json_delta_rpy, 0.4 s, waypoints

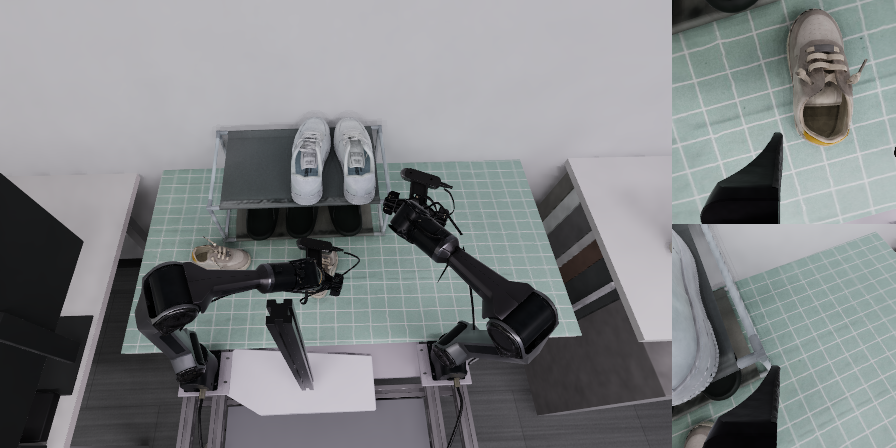R 307 -237 245, 58 -28 -77, -43 -90 1, 95. L 187 13 99, 31 -9 -95, -28 -96 0, 89. Camera -187 -15 1040, 50 -3 -87, -4 -100 1

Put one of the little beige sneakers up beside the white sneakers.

{"right": {"position": {"x": -0.6, "y": 0.2, "z": -0.3}, "rotation": {"roll": 0.0, "pitch": -0.2, "yaw": 0.2}, "grip": 0.96}, "left": {"position": {"x": -3.8, "y": -0.3, "z": -5.3}, "rotation": {"roll": 0.6, "pitch": 0.5, "yaw": 0.0}, "grip": 0.89}}
